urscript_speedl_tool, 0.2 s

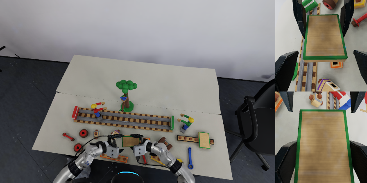R -18 960 225, -83 43 36, 3 -61 79, 63. L -71 943 213, 80 50 35, -4 61 -79, 77. Camera 1073, 1 87 49, 100 -1 0

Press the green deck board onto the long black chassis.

speedl(in_tool([0.000, 0.002, -0.001, 0.00, 0.00, 0.00]), a=5) # right
rq_move(188) # right
speedl(in_tool([0.002, 0.000, -0.027, 0.01, 0.00, 0.00]), a=5) # left
rq_move(15) # left
